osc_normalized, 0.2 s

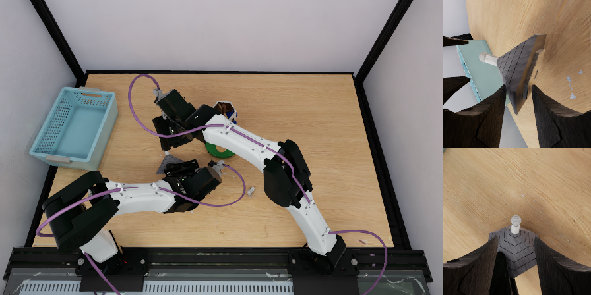R 339 157 136, 36 52 -78, 56 -79 -27, 44. L 271 148 86, 82 18 -54, -49 -26 -83, 31. Camera -152 0 963, 50 -1 -87, 0 -100 1

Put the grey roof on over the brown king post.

[0.000, 0.000, 0.000, 0.000, 0.000, 0.000, 0.00, 0.005, -0.001, 0.001, -0.003, -0.002, -0.006, 1.00]
